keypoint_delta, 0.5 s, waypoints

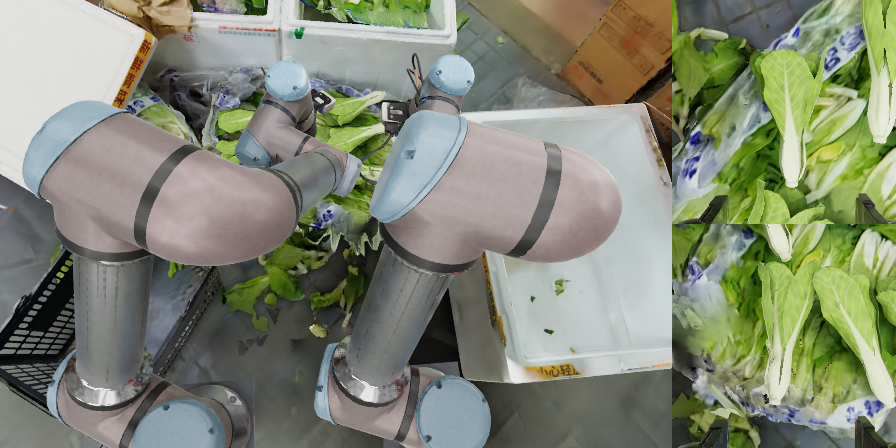R 200 1000 517, -11 99 4, 1 -4 100, 88. L -25 1021 510, 10 99 4, -33 0 94, 88. Camera 1272, 4 95 31, 100 -5 0

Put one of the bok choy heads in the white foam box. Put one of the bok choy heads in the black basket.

R489530499492496492509505491 L500500500
